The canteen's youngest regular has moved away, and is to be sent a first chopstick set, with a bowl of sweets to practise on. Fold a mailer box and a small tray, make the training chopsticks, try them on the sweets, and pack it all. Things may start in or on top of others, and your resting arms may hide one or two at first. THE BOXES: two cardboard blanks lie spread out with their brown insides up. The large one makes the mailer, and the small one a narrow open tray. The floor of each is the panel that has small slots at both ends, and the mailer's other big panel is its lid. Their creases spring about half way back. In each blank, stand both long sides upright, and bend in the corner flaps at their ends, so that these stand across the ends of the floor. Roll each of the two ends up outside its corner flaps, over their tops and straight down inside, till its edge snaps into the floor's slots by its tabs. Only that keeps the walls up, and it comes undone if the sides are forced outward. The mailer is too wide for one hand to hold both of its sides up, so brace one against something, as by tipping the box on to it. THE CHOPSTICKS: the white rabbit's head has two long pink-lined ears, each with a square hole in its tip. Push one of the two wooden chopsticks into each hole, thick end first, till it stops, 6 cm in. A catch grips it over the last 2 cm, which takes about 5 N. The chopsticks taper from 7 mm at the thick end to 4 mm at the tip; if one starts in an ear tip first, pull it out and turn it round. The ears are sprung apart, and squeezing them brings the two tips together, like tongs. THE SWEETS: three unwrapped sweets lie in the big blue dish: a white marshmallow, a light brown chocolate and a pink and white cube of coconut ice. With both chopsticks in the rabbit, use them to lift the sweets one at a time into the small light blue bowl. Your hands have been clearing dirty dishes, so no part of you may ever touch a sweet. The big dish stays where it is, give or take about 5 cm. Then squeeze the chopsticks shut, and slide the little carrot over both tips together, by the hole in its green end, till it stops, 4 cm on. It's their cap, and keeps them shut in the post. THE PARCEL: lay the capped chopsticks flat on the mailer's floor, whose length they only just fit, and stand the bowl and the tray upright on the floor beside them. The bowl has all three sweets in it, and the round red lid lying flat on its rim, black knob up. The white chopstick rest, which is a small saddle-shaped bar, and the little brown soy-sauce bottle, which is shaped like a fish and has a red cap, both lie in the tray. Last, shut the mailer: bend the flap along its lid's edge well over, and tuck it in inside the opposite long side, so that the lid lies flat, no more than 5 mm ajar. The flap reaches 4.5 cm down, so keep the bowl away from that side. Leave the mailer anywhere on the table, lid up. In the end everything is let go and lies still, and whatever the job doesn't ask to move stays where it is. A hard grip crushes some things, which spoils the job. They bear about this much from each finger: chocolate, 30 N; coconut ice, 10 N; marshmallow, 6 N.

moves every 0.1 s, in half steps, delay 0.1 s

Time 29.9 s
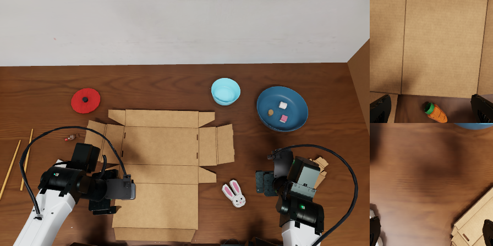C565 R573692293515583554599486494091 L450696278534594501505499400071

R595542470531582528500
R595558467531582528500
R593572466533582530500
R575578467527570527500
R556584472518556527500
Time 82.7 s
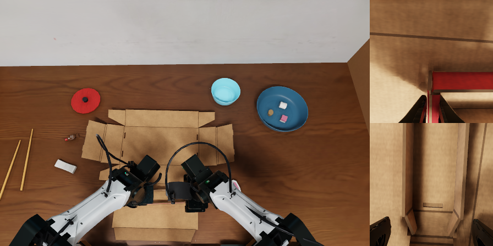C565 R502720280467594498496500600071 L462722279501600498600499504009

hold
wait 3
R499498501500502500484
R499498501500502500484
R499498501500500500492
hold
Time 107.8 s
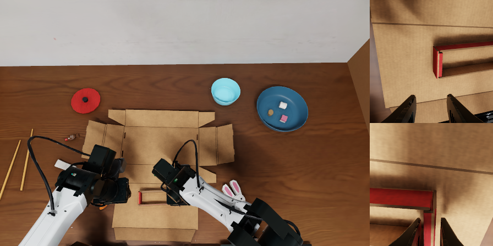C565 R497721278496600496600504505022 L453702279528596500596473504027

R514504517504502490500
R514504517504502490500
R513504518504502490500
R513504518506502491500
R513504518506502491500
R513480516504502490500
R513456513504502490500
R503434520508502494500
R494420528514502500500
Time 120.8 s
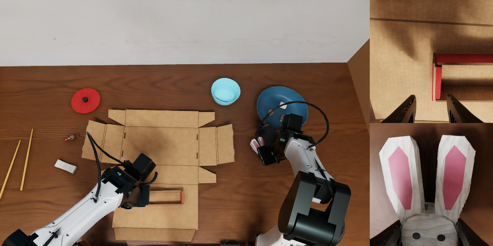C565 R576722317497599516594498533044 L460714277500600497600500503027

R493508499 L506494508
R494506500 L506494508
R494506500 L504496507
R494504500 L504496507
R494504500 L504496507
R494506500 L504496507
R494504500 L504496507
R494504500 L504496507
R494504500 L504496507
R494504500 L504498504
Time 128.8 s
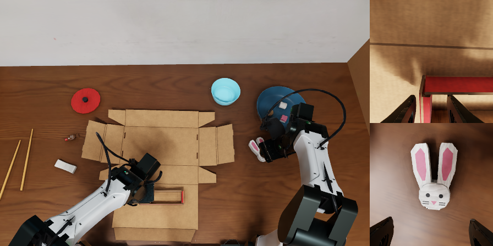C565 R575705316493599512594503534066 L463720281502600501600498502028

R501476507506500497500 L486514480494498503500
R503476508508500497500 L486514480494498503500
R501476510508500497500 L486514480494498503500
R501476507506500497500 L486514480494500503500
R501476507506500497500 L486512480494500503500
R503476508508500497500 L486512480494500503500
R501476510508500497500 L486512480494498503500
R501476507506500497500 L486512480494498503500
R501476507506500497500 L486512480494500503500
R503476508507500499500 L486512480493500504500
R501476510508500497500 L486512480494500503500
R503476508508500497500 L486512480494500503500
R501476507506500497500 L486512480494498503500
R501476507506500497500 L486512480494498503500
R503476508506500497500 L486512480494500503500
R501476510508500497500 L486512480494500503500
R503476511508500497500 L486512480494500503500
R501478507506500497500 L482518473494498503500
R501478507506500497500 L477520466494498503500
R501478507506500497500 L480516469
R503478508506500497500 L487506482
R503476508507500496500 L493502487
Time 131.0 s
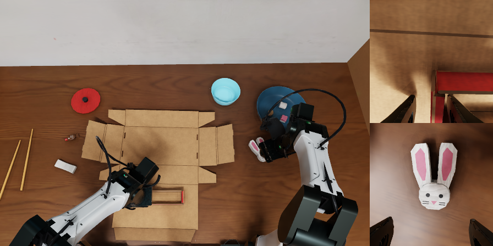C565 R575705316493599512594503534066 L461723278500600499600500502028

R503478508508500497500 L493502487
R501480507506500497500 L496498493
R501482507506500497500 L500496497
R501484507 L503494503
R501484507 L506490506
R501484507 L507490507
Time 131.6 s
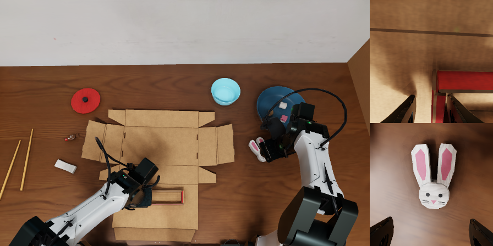C565 R575704316493599513594502534066 L461723278500600499600500502028

R501484507 L506492506
R501486507 L501496501
R501490504
R500494503
hold
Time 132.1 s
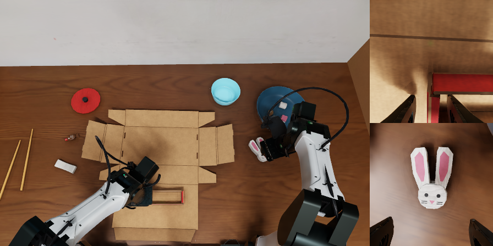C565 R575703317494599515594501534066 L462722279501600500600499502028

hold
hold
hold
hold
hold
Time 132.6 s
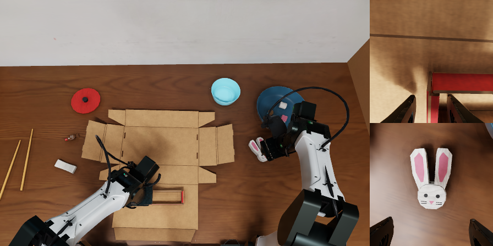C565 R575702317494599515594501534066 L462722279501600500600499503028

hold
L501500499500500500479
L501500499499500499479
L501500499499500499492
hold
hold
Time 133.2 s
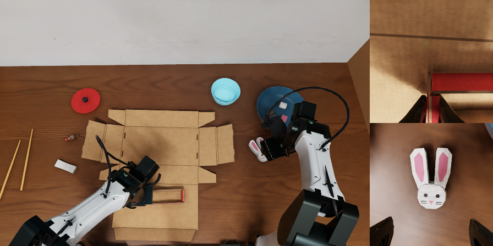C565 R575702317494599515594500534066 L462722279500600500600500503009

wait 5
L500486500
L500474500
L503458503
L506444506
L500430508508500497500
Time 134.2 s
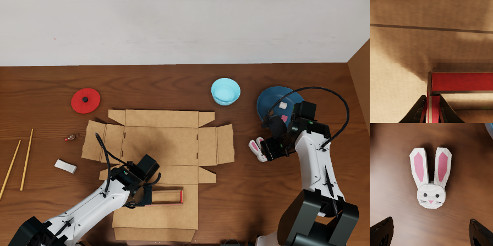C565 R575702317494599515594500534066 L461719278498600496600502503009

L494422509510498496500
L451426507523486500500
L408430507533474504500
L373436503540466511500
L353452492537464520500
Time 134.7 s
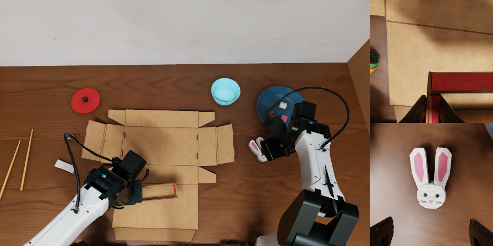C565 R575702317494599515594500534066 L453703278500600507599499512009

L346460488534464523500
L346460488533466524500
L349460485531468525500
L351460482530470527500
L354462479526472525500
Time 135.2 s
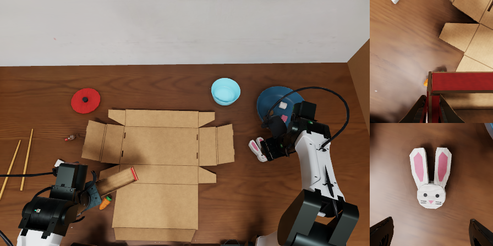C565 R575702317494599515594500534066 L424690278487594531590499544009

L357462479524476527500
L364462483524480524500
L374458485524484521500
L428474493516498513500
L476488501507510507500
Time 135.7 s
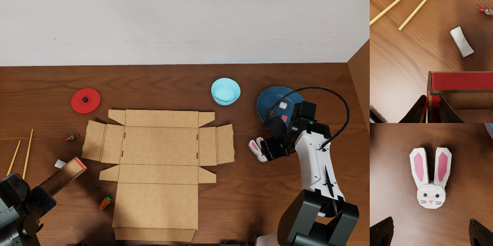C565 R575702317494599515594500534066 L393681274462583541573500569009

L501492510504514504500
L500492508504508504500
L497492506504506504500
L496492504504504504500
L496490504504504504500
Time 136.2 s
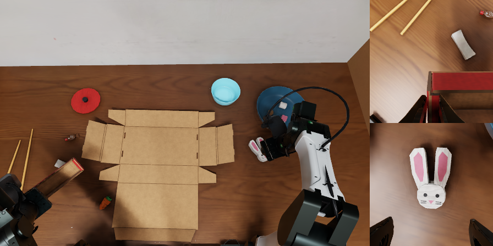C565 R575702317494599515594500534066 L392680274464583543575499566009

L496490504506502506500
L496490504506502506500
L496490504506502506500
L496492504504502504500
L494492506504502504500
L496492504504502504500
L496490504504502504500
L496490504504502504500
L496490504506502506500
L496490504506502506500
L496490504504502504500
L496492504504502504500
L496490504504502504500
L496490504506502506500
L496490504506502506500
L496490504504502504500
L496492504504502504500
L496492504504502504500
L486516492500480492500
L477542477494456477500
L472566466491438466500
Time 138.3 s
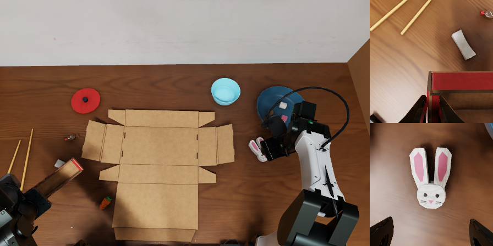C565 R575702317494599515594500534066 L391681273464584541573498568009

L472578458489428460500
L473586451484424459500
L477592446483422458500
L479594445483422458500
L480588443483422458500
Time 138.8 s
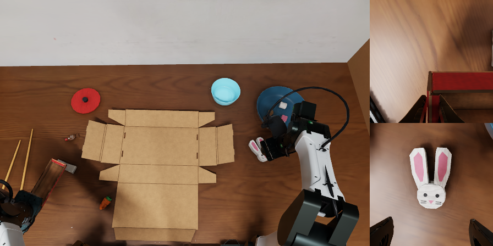C565 R575702317494599515594500534066 L385696267477595519535490593009

L483588446483422458500
L483586452484424459500
L487578468490442473500
L489570483497460486500
L500560492500478494500
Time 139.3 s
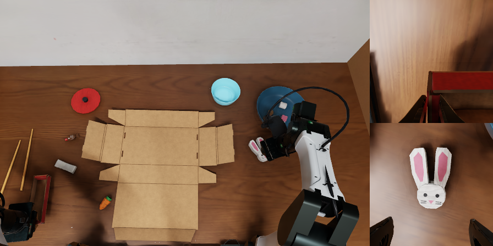C565 R575702317494599515594500534066 L380712258498600500489499599009

L516560487499486493500
L518550487499492493500
L516540487499494493500
L514528489499496496500
L514520489499496496500
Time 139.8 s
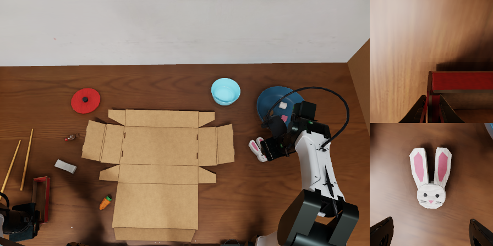C565 R575702317494599515594500534066 L379720258499600501483499599009

L514516489
L514514489
L514514489
L514514489
L514514489
L514514489
L510510493
L504506496
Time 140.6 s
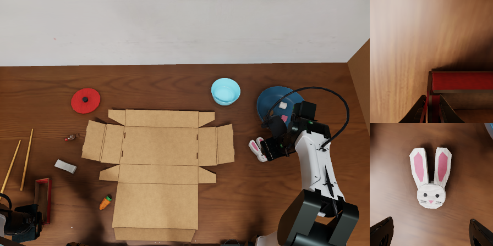C565 R575702317494599515594500534066 L380722257501600500482500598009

L503504497
L503502497
L503502497
L503502497
L503502497
hold
L503502497
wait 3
L499500499500500500519
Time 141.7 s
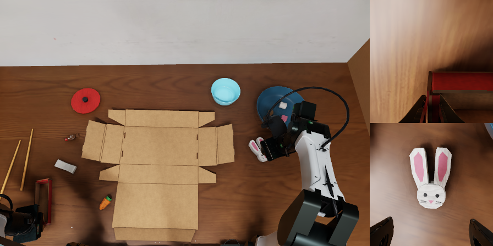C565 R575702317494599515594500534066 L381723257501600500482500598009

L500500497500500500519
L497500500500500500511
L499498501
L497498503
L497498503
L497484503
L499470501
L494448503
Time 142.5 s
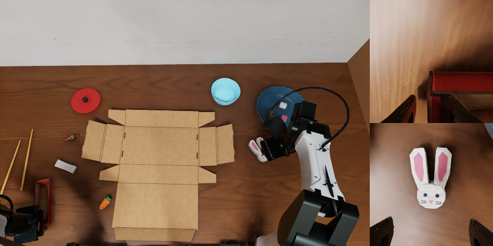C565 R575702317494599515594500534066 L382723256503600499481501598027

L484428510504500507500
L472408517506502511500
L473400516506502511500
L473426516506502511500
L475454514506502511500
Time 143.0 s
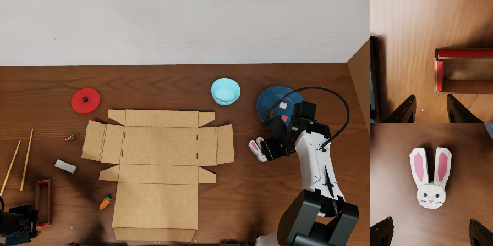C565 R575702317494599515594500534066 L383711256505600498481503598027

L484474510504502507500
L487478507503502506500
L486478509504502507500
L486478509504502507500
L486478509504502507500
L486478509504502507500
L486478509504500507500
L487480507503500506500
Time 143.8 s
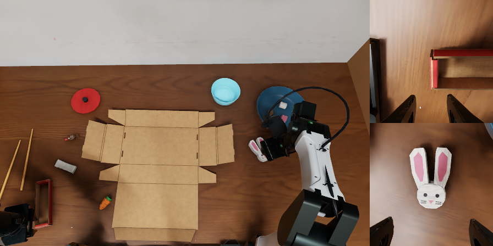C565 R575702317494599515594500534066 L382708256503600499481501598027

L492488506
L496492504
L496492504
L496492504
L496492504
L496492504
L496494504
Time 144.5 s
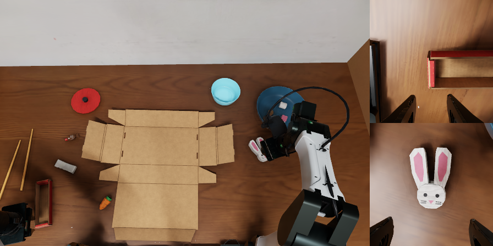C565 R575702317494599515594500534066 L381707257501600500481500598027

L497496503
hold
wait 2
L514494548500516500510
L529488596500532500510
L537488630500540500519
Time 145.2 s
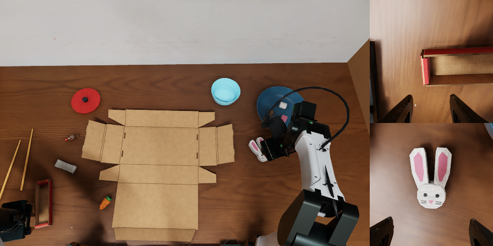C565 R575702317494599515594500534066 L382705262500600501487499599035

L541494634497538497515
L543496633496538496507
L541494631497538497500
L541494631496538499500
L543496633496540499500
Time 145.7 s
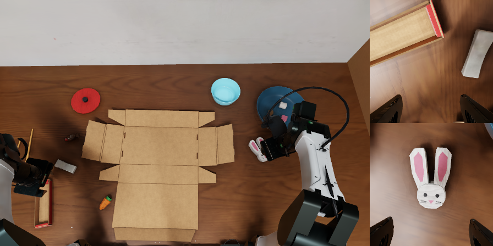C565 R575702317494599515594500534066 L390701292499600502520498598051

L527504586496526499500
L511512537496512499500
L503514503494504497500
L500514500494502497500
L499514499494502497500
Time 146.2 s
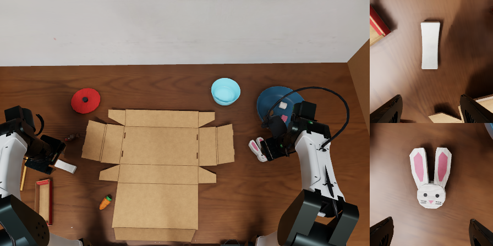C565 R575702317494599515594500534066 L395699306500600502533498594051

L499516499494502497500
L500516497494502497500
L499516499
L499516499
L499516499
L499516499494502500500
L499516499
L499514499
L500512497
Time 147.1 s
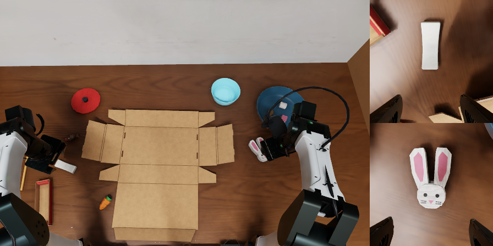C565 R575702317494599515594500534066 L395699306500600502533498594051

L500510497
L500512497
L500510497
L500512497
L500512497
L500512497
L500510497
L500510497
L500510497
L500510497
L500510497
L500508497
L500508497
L500508497
L500508497
L500506497
L500532497
L500560497
L501584493
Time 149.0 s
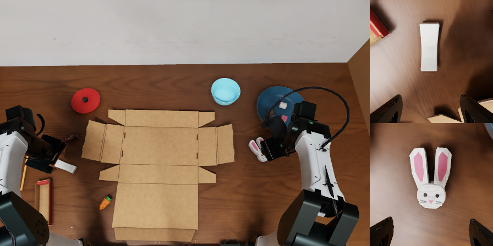C565 R575702317494599515594500534066 L394701307500600503533497594051

L507588482490502496500
L507568482492502497500
L506556483493502499500
L504550484494502497500
L506550483494502497500
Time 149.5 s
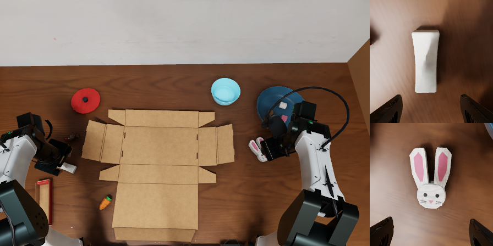C565 R575702317494599515594500534066 L394713307500600502533498594051

L506546483494502497500
L506540483494502497500
L506536483494502497500
L506536483494502497500
L506536483494502497500
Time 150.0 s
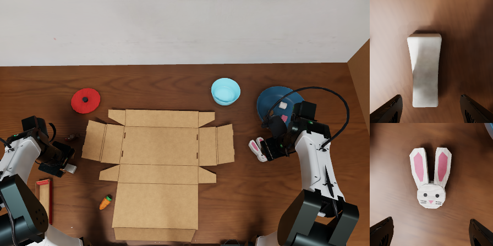C565 R575702317494599515594500534066 L394718307500600502534498594051

L506536483494500497500
L506532483494500497500
L506524483494500497500
L506520483494500497500
L506518483
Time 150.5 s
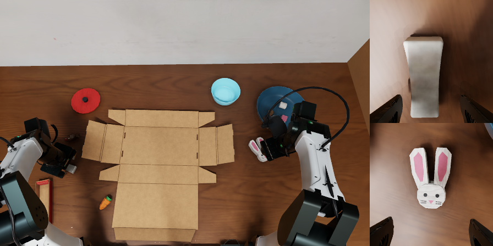C565 R575702317494599515594500534066 L394721307500600502534498594051

L506518483
L506518483
L506518483
L504514487
L501508493
L500504497
hold
